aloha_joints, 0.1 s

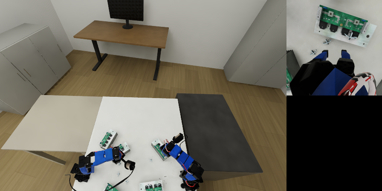R joints 52 -7 1 93 -8, 126 -155 104, 4 6 -100, -77 -63 -7, 31. L joints -26 10 -11 91 39, 76 98 79, 0 0 -100, 82 -57 0, 32. Camera -80 -37 876, 64 3 -77, 7 -100 1
[-0.455, 0.173, -0.184, 1.580, 0.680, 0.28, 0.904, -0.118, 0.012, 1.615, -0.141, 0.28]

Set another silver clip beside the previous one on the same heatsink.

[-0.280, 0.149, -0.109, 1.529, 0.975, 0.28, 0.755, 0.005, -0.097, 1.617, -0.267, 0.28]
